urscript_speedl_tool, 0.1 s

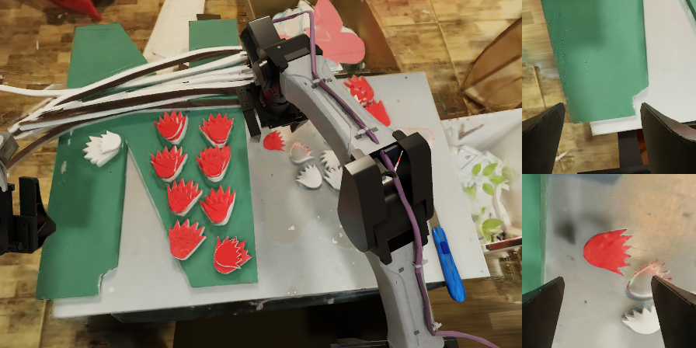R 28 662 359, -8 97 22, 95 1 31, 73. L -354 528 126, 4 86 52, 100 0 -8, 63. Camera 700, 0 93 37, 100 0 0

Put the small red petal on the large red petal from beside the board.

speedl(in_tool([-0.005, 0.000, 0.011, 0.00, 0.00, 0.00]), a=5) # right
rq_move(40) # right
speedl(in_tool([-0.003, 0.004, -0.001, 0.00, 0.00, 0.00]), a=5) # left
rq_move(70) # left
